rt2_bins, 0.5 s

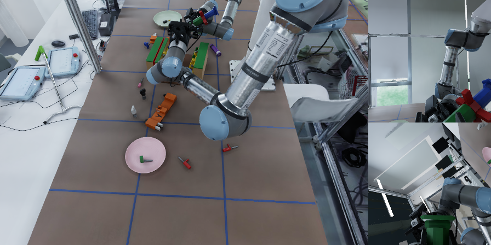R 400 65 377, 43 89 12, -51 36 -78, 31. L 409 111 428, -16 -99 6, -99 16 -1, 50. Camera 377 1112 1026, 3 -58 -82, -100 -4 0

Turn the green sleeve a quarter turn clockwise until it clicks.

0 146 122 130 105 97 108 255 124 134 128 122 84 135 110
